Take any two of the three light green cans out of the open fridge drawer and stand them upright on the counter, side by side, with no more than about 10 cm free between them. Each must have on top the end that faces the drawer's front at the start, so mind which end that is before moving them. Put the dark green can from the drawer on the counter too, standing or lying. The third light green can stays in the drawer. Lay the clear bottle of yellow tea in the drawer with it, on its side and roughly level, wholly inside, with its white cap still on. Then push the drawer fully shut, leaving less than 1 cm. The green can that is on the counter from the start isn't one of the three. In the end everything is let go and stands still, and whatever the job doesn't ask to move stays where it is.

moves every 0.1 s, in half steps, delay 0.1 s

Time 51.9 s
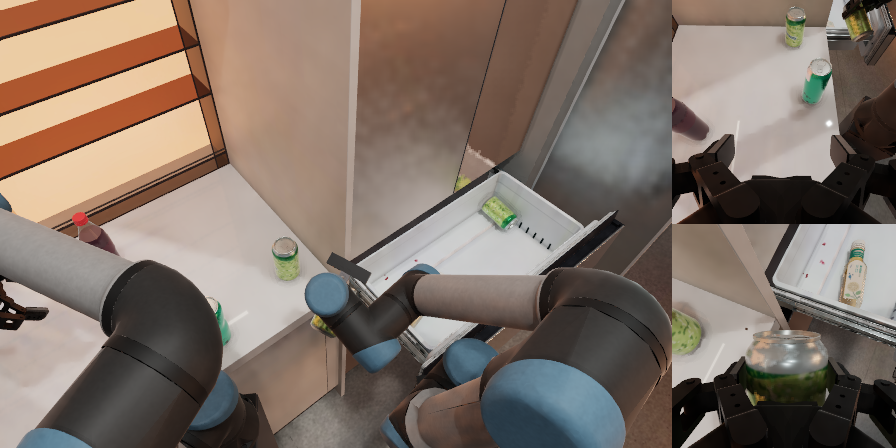C551 R495734382507586551589517459064 L363677351549578538561500421085

R371458532563430503490
R384460535565438504490
R424474523545460501490
R426472523549462502490
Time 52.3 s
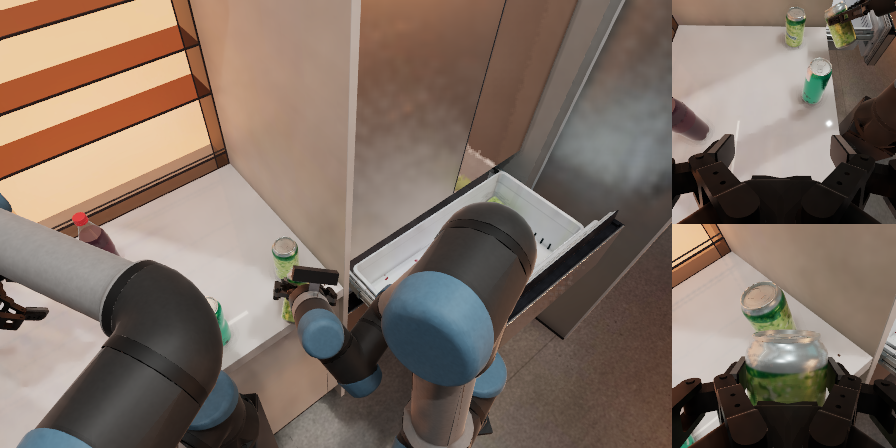C551 R473727388478560577596526506064 L363677351549578538561500421085

R415466528559458502490
R388460536580448503490
R394470536582456504490
R401480535582464504490
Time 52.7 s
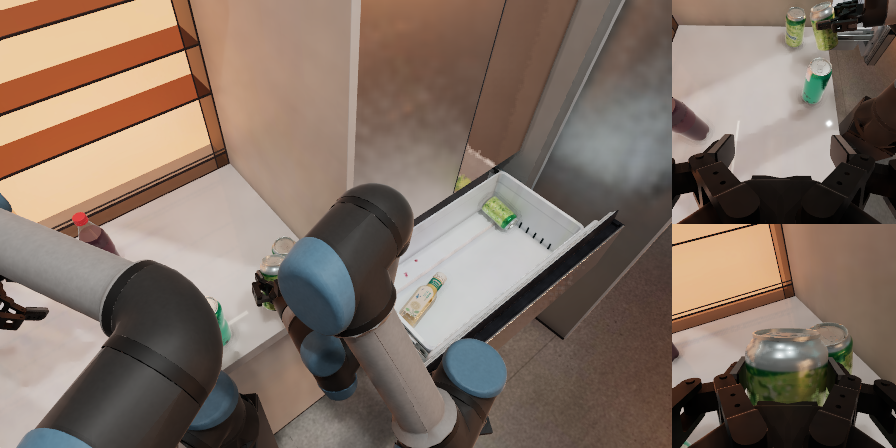C551 R457721394456528585590519541064 L363677351549578538561500421085

R424516531565476504490
R442544527552484505490
R469568517526494502490
R485570513512498501490
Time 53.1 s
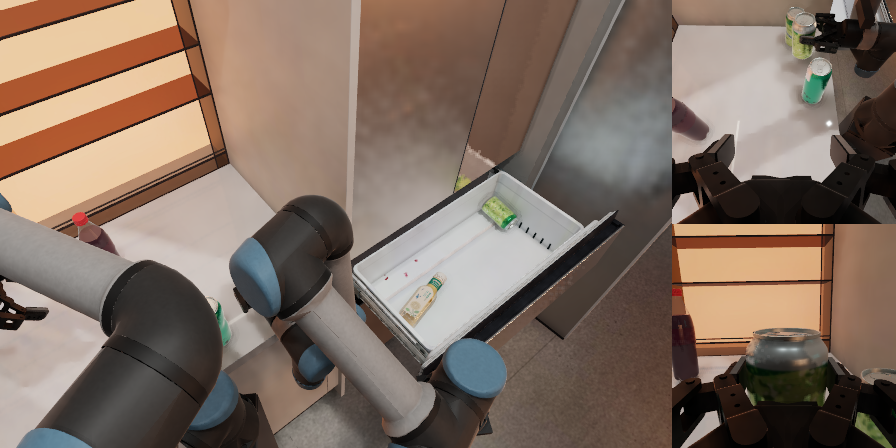C551 R443724399443493582582501558064 L363677351549578538561500421085

R497556505
R499542506
R500522502
R500514502
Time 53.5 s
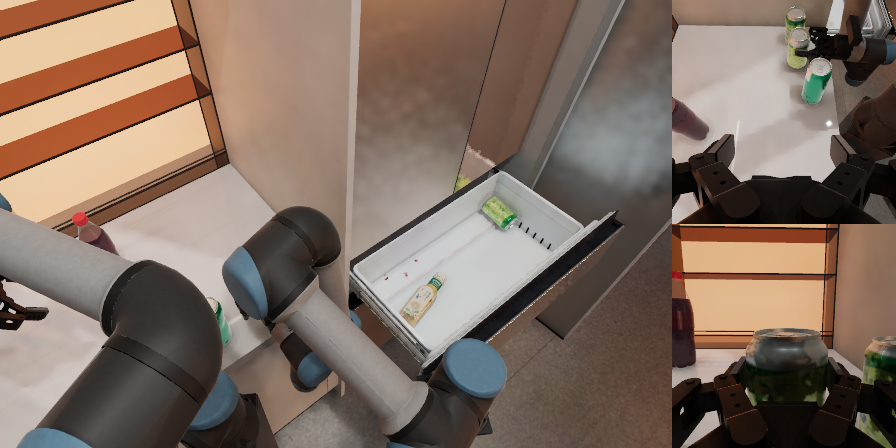C551 R442734400442491581582500558064 L363677351549578538561500421085

hold
hold
hold
hold
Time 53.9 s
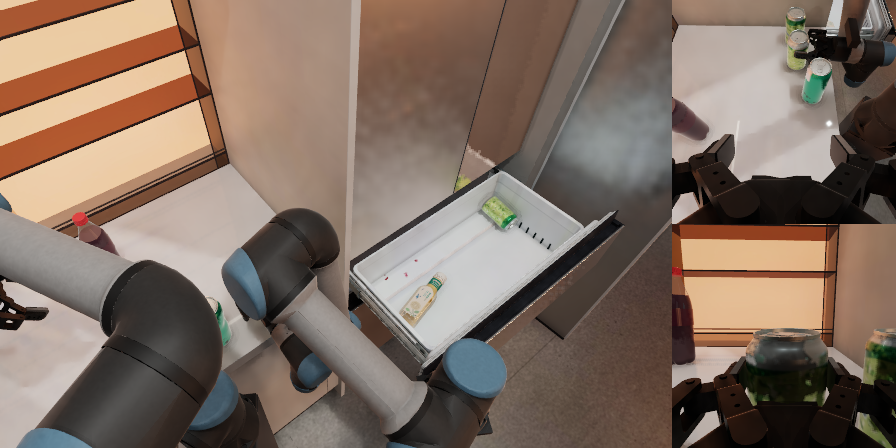C551 R442736401442491581582500558064 L363677351549578538561500421085

R500498498500500500521
R500498498500500500521
R500498498500500500521
R503498497500500500514
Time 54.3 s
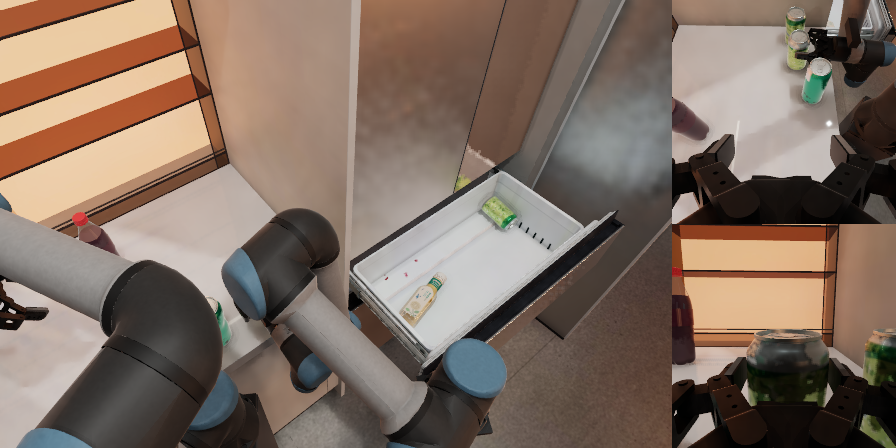C551 R442736400442491581582500558077 L363677351549578538561500421085

R510486486
R519472474
R532448454
R541434442
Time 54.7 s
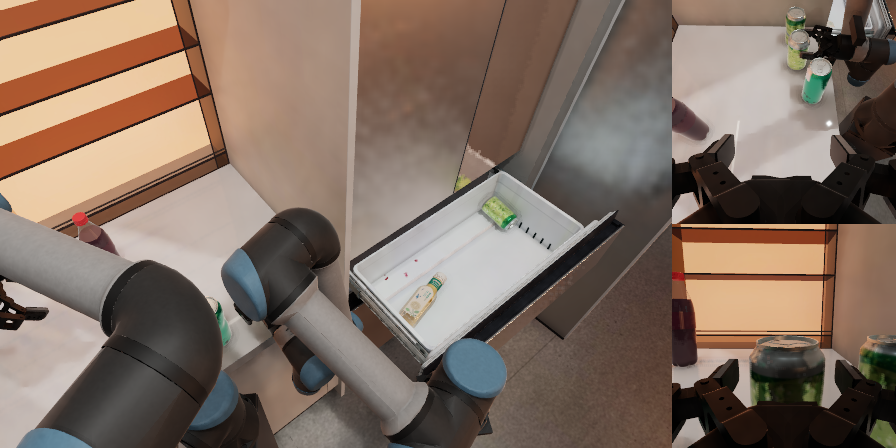C551 R444733397442491581582500558085 L363677351549578538561500421085

R559426438481506485500
R570428443462512470500
R579448462443518457500
R573466479443518457500
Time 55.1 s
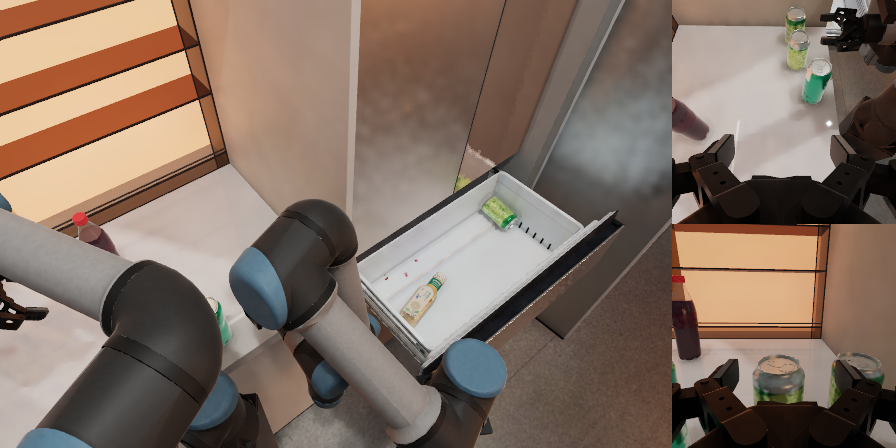C551 R454721388446510584584498554085 L363677351549578538561500421085

R553486493458514469500
R552492496464514472500
R544500498474510481500
R557496502465514475500
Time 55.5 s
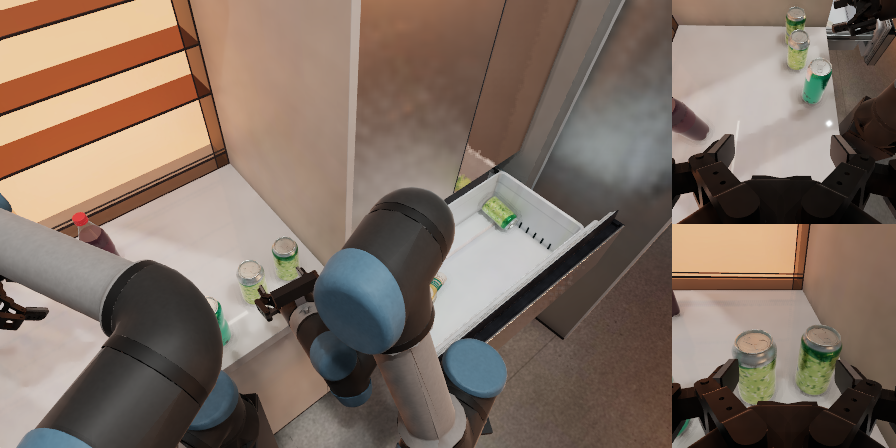C551 R465718386460543581588494547085 L363677351549578538561500421085

R548500499472510479500
R572498499462514472500
R565504497470510480500
R586502501461514476500
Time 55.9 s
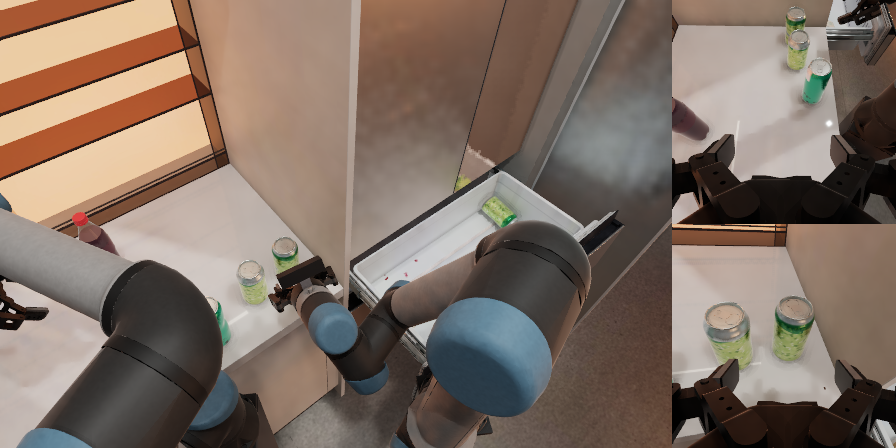C551 R475718386473564572590489543085 L363677351549578538561500421085

R564504499471510483500
R599504498460512478500
R623512495456510477500
R657512498450512477460
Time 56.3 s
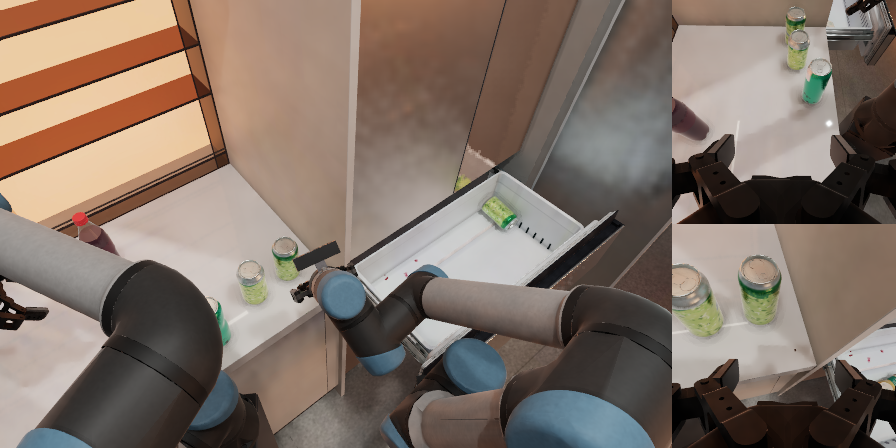C551 R490720385488581557591486539085 L363677351549578538561500421085

R655514497455508481460
R653514497463506485460
R653516497464504487460
R653516497469504490460
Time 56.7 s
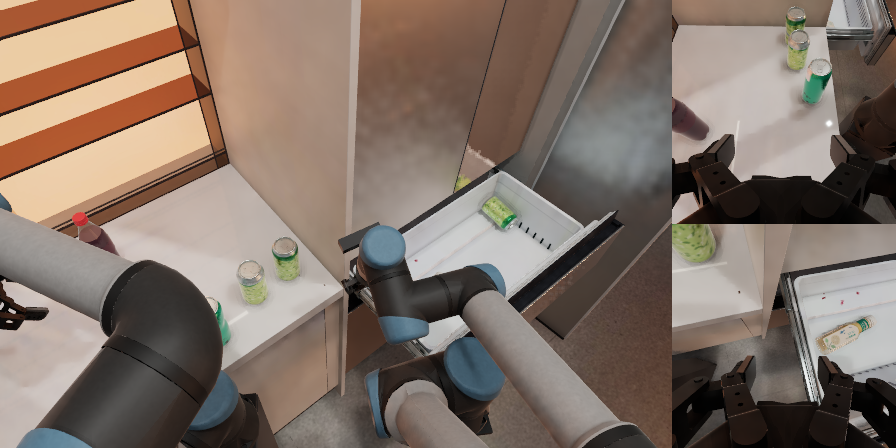C551 R518722385501595532591486539050 L363677351549578538561500421085

R653516497473504493460
R653516499481502493470
R653518499485500494484
R652518501493496496500
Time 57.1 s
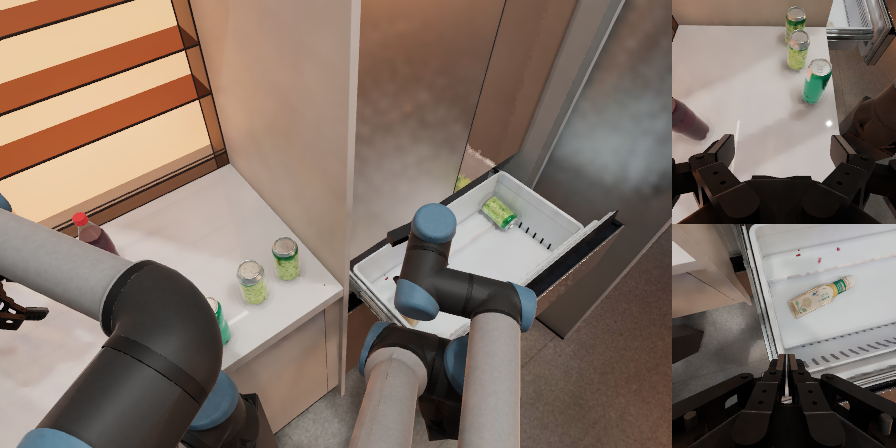C551 R546725385506598517591487539002 L363677351549578538561500421085

R652518501
R651520504506494499500
R651522506512492501500
R650526508521488505499
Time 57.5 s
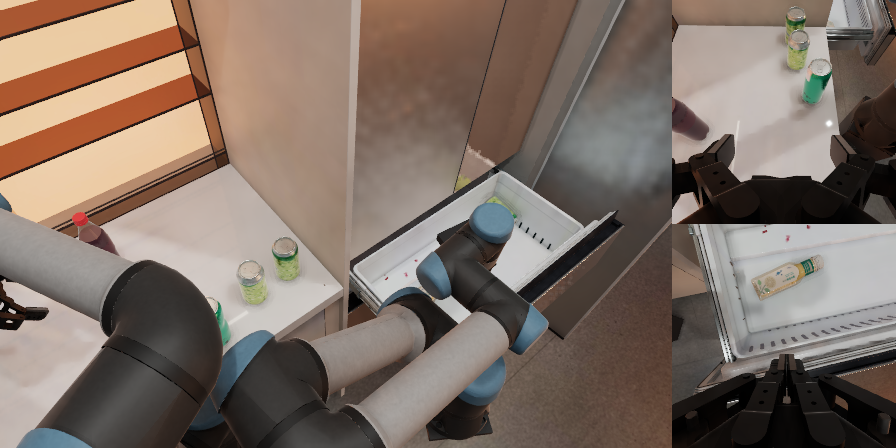C551 R574728385507598518590486542001 L363677351549578538561500421085

R648530508525488508499
R646538509532486514499
R644542511533486518499
R642552510535484525499
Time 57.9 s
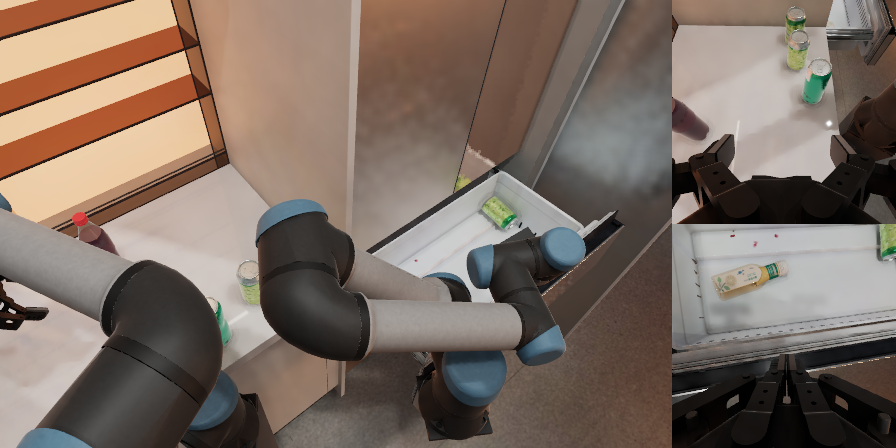C551 R601733387500594534587483547001 L363677351549578538561500421085

R638556509534484529499
R634568508533482535499
R630574507532482539499
R617584510529482540499
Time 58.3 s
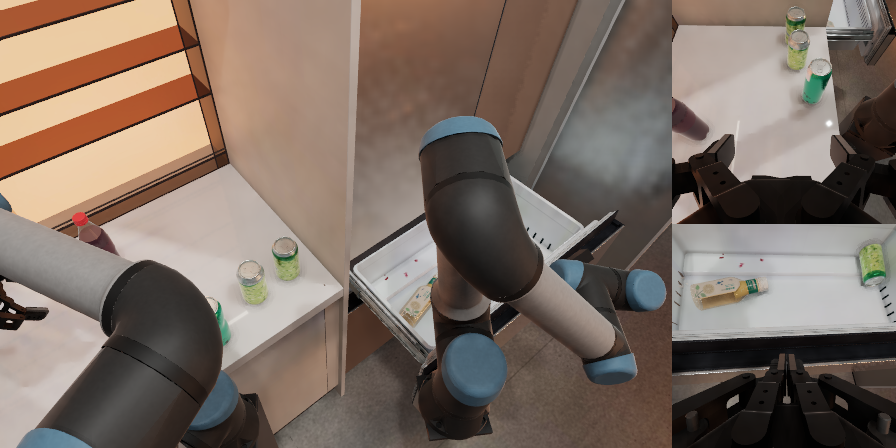C551 R626743389479583552584488553001 L363677351549578538561500421085

R604590511527484540499
R569594519519486531499
R541596525515490524499
R505586528507494512499
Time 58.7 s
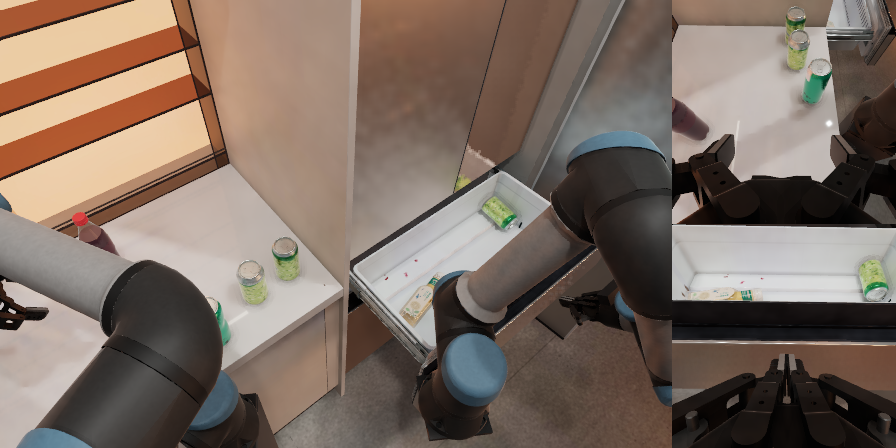C551 R643759391457567560580498560001 L363677351549578538561500421085

R489578528502498507499
R480558524
R483548520
R489526512
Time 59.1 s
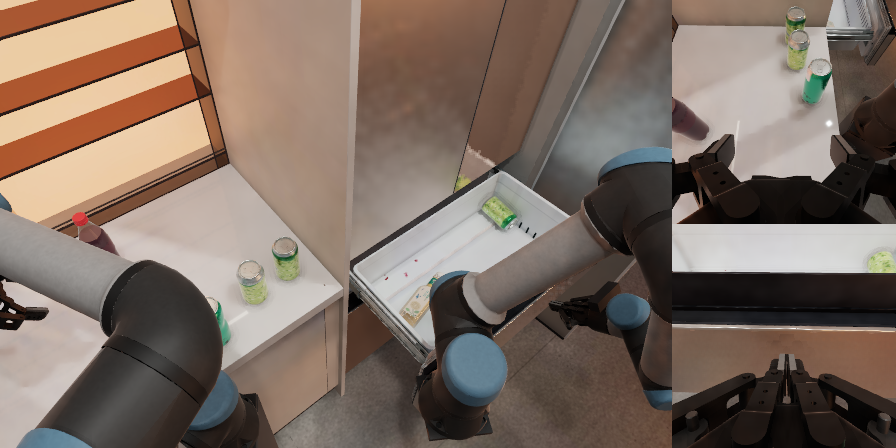C551 R642772396454565560579500561001 L363677351549578538561500421085

R492514506
R494502501
R494502501
R494502501
R496502501
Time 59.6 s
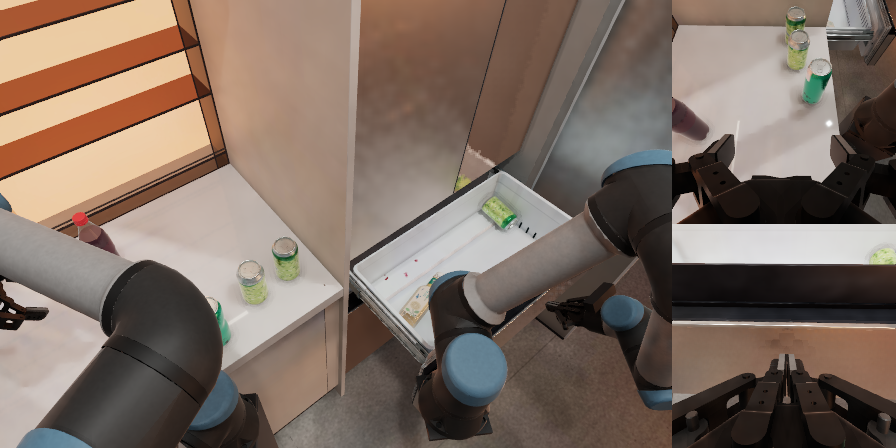C551 R641774397453565560579500561001 L363677351549578538561500421085

hold
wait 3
R492500508
R486500515
R482500524
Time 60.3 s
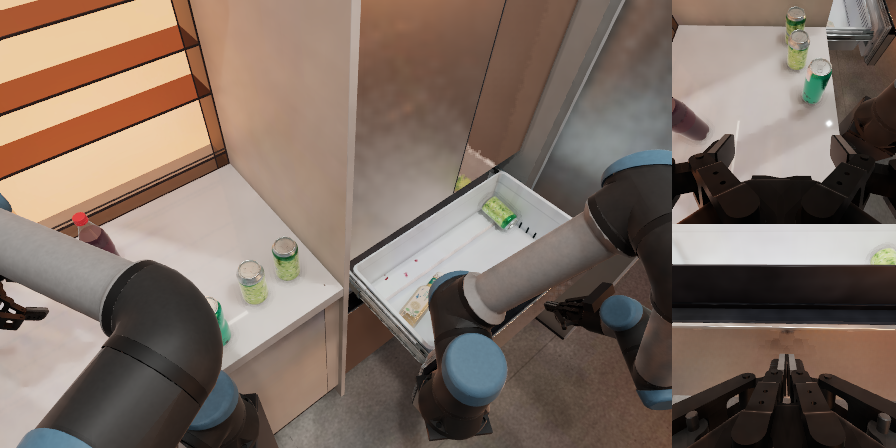C551 R640775398453564560579501561001 L363677351549578538561500421085

R484500525
R480500530
R475500533
R466498545
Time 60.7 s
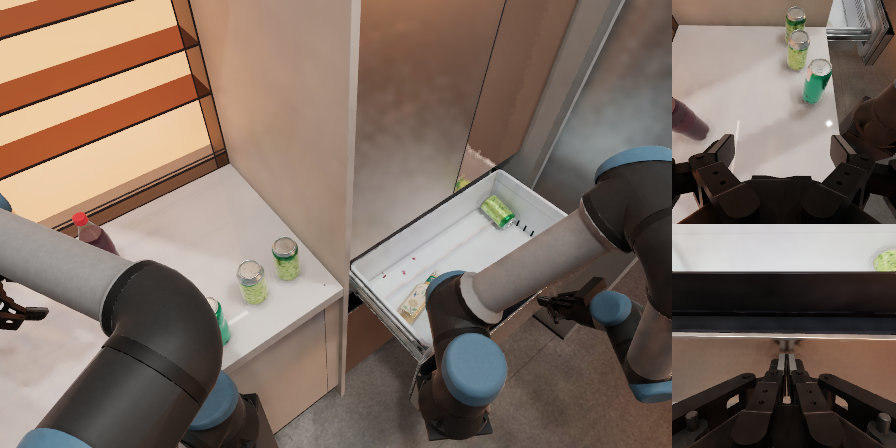C551 R637775402453564560579501561001 L363677351549578538561500421085

R457498555
R447500571
R439500582
R429500594
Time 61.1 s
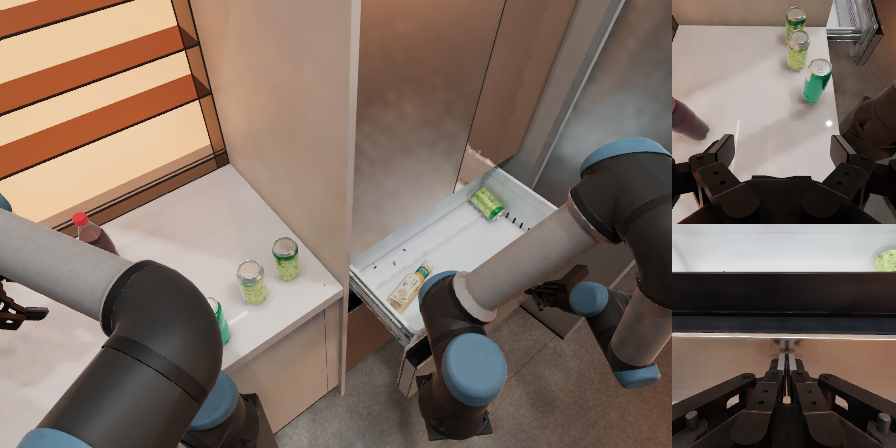C551 R630775411453564560579501561001 L363677351549578538561500421085

R424500599
R421502602
R421502602
R421502602
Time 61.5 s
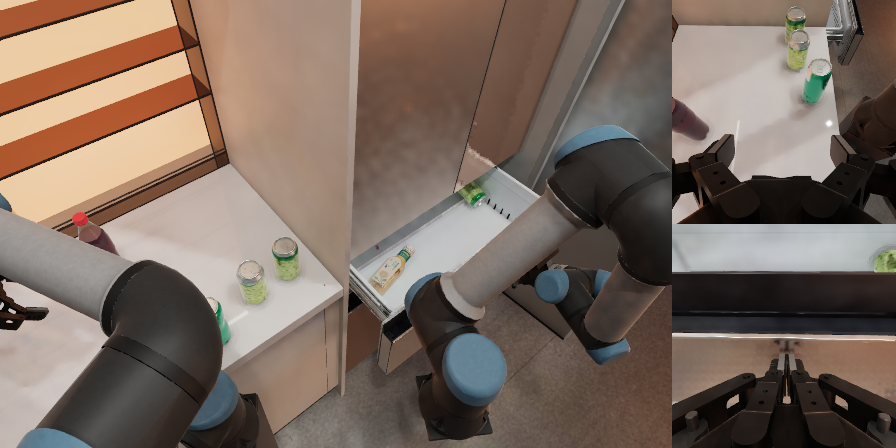C551 R615775430453565560579500561001 L363677351549578538561500421085

R424502601
R425502597
R429502594
R433502588
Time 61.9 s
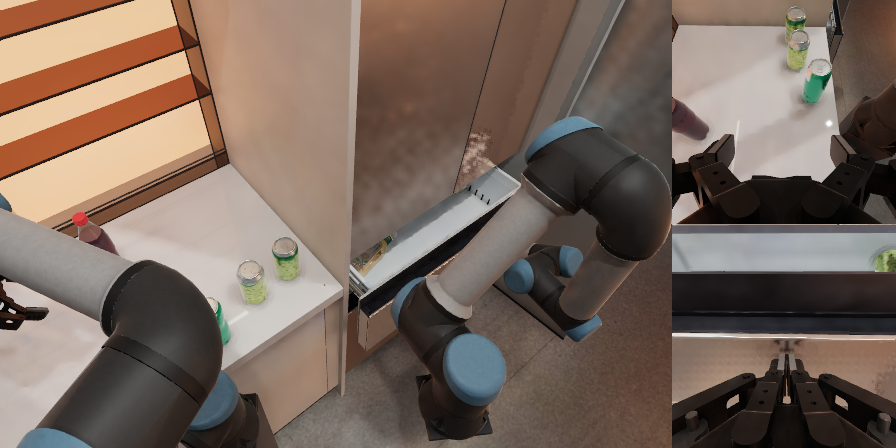C551 R601776448453564560579501561001 L363677351549578538561500421085

R438502584
R447502573
R452500569
R458500560
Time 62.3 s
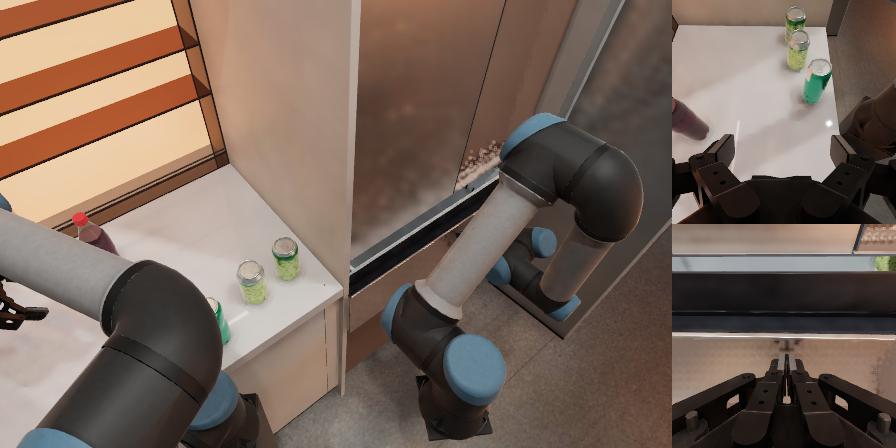C551 R590776462453564560579501561001 L363677351549578538561500421085

R462500554
R471500544
R474500539
R480500530
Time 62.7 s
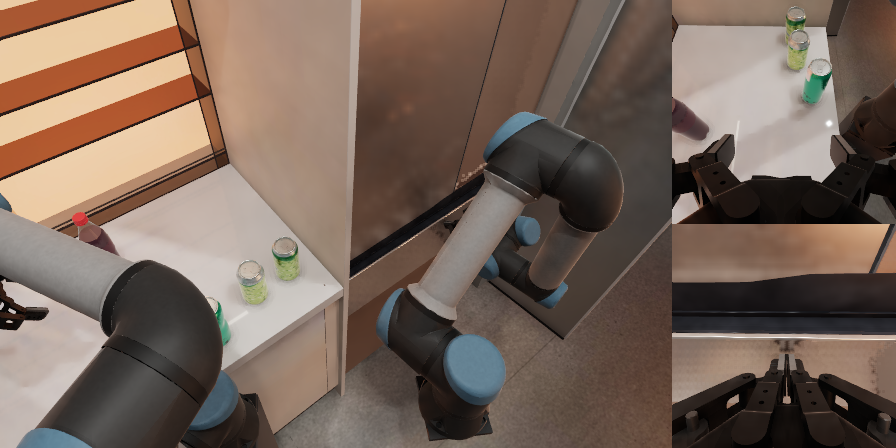C551 R583776471453564560579501561001 L363677351549578538561500421085

R484500525
R491500518
R494500515
R498500510
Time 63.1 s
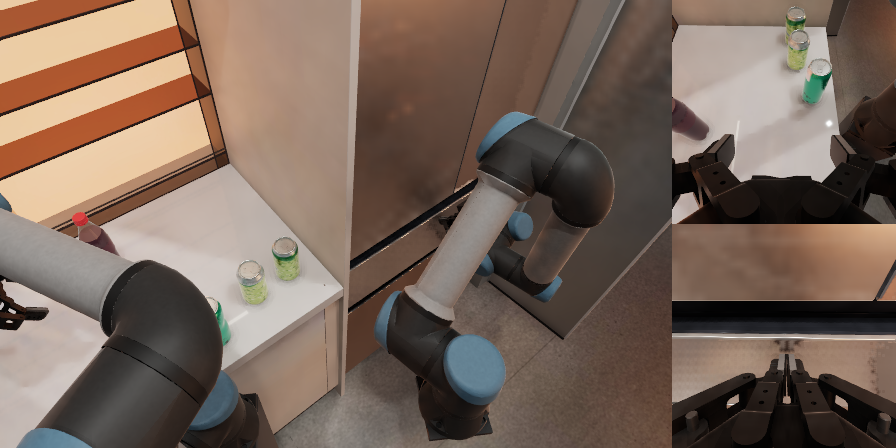C551 R580776475453564560579501561001 L363677351549578538561500421085

R501500504
hold
hold
R513492489
R525484473
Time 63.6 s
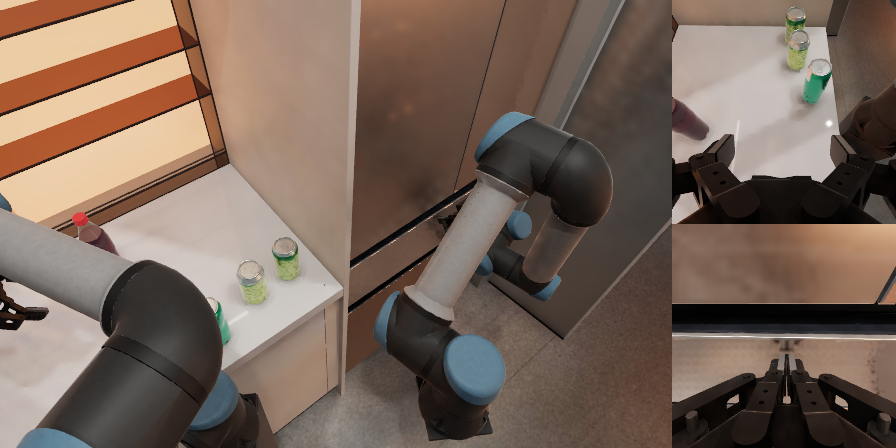C551 R580776476453564560579501561001 L363677351549578538561500421085

R541470452502500499540
R547462442502500499540
R553458437502500499540
R552460439500500500540
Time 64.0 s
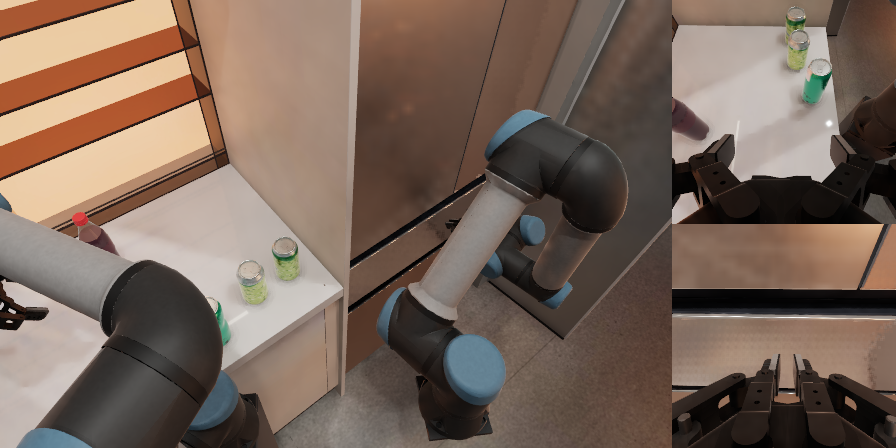C551 R586772467453564560579501561019 L363677351549578538561500421085

R548464446500502500540
R543466451500502498540
R532472461500500498538
R529476466500500498526
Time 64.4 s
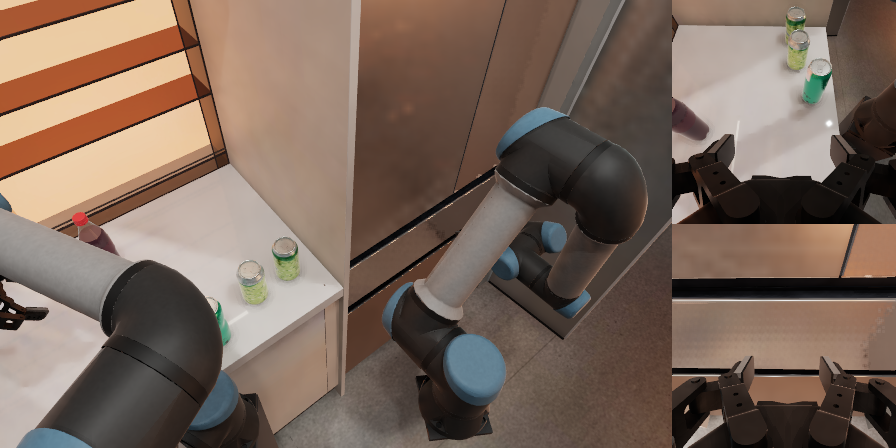C551 R594766457453564561580501561064 L363677351549578538561500421085

R517486482500500500515
R510492492
R502496499
R504496499
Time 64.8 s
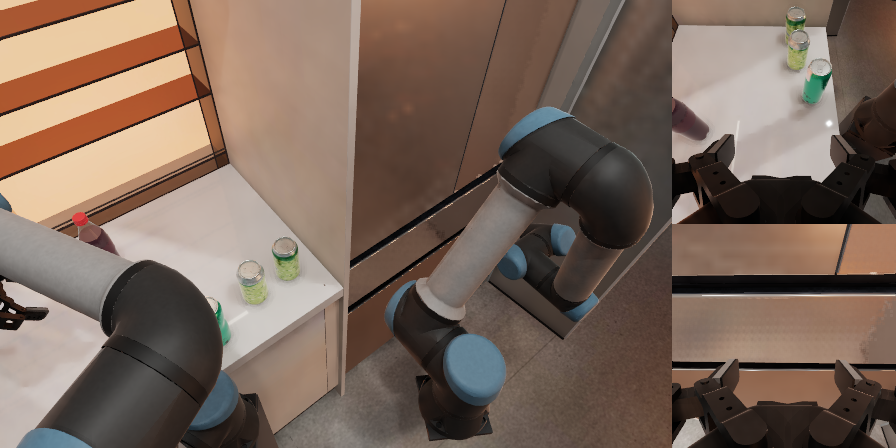C551 R597764454453564560580501561085 L363677351549578538561500421085

R504496501
hold
hold
hold
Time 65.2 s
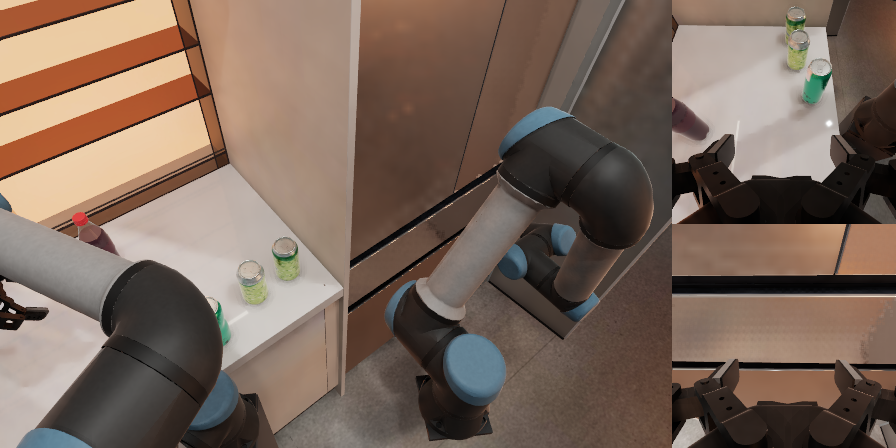C551 R597764454453564560580501561085 L363677351549578538561500421085

hold
hold
hold
hold
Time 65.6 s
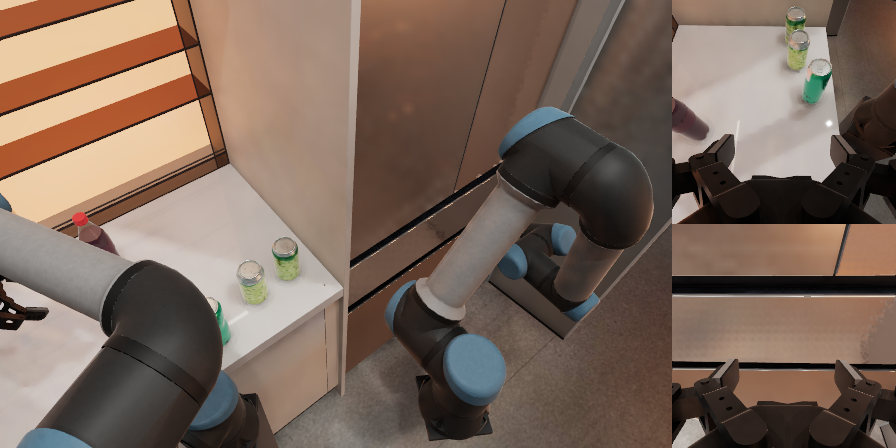C551 R597764454453564561580501561085 L363677351549578538561500421085

hold
hold
hold
hold
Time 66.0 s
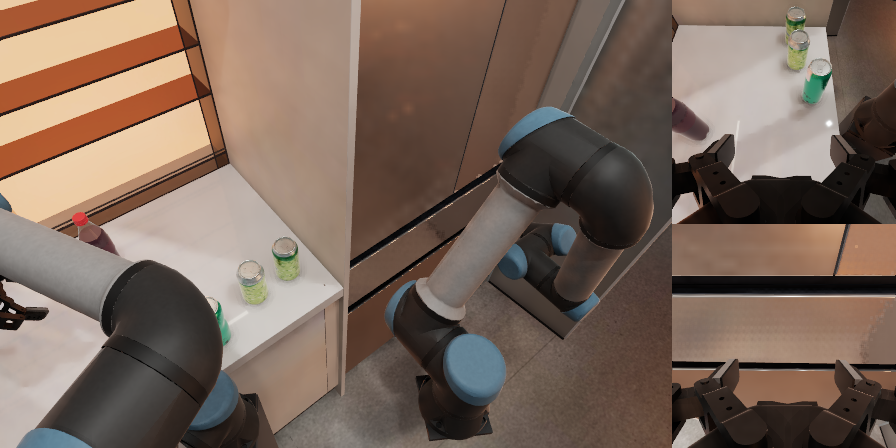C551 R597764454453564561580501561085 L363677351549578538561500421085

hold
hold
hold
hold
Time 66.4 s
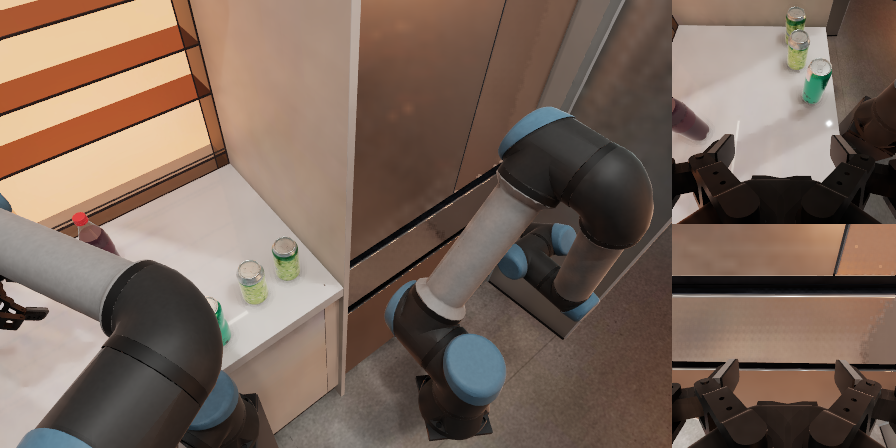C551 R597764454453564561580501561085 L363677351549578538561500421085

done
